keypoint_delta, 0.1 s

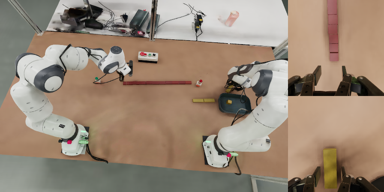R 764 1158 566, 1 100 0, 77 -1 -64, 47. L -156 1081 614, 0 100 0, 1 0 -100, 48. Camera 1178, 1 92 39, 100 -2 0

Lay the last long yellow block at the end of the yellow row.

R500504503496499504503500498 L500500500
